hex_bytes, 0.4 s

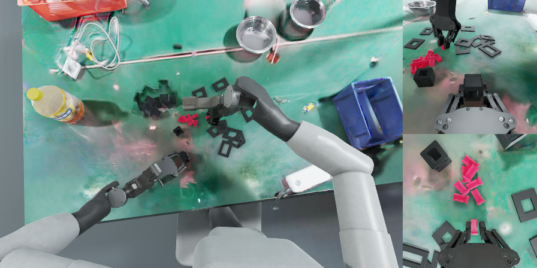R 29 844 186, -31 95 0, -1 -1 100, 16. L -64 835 30, 80 29 52, 54 0 -84, 30. Camera 857, 0 99 14, 100 0 0

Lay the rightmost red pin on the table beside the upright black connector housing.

7FE7F97FE7EF7FE7FBFCE800800800800800800A88
